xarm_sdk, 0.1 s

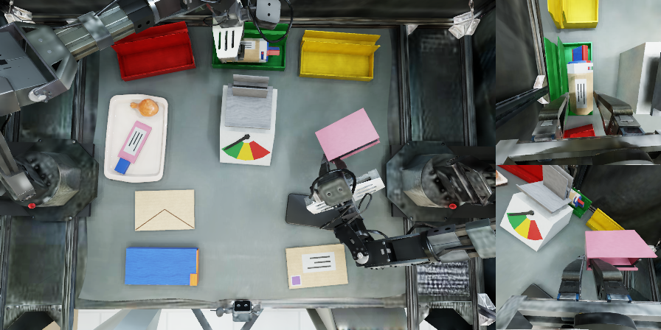R 50 -191 116, 84 16 -51, 40 -82 41, 4. L 330 8 63, 1 -31 -95, -100 3 -2, 51. Camera -10 -1 705, 7 -2 -100, 0 -100 2
right.set_servo_cartesian([50.0, -191.4, 115.9, 141.2, -48.7, 57.4])
right.set_gripper_position(57)
left.set_servo_cartesian([329.6, 8.1, 63.3, -179.1, -18.0, -92.1])
left.set_gripper_position(658)

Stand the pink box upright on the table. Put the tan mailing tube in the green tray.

right.set_servo_cartesian([28.6, -190.6, 127.6, 139.9, -41.9, 66.7])
right.set_gripper_position(0)
left.set_servo_cartesian([328.7, 14.2, 45.6, -180.7, -16.6, -91.2])
left.set_gripper_position(519)
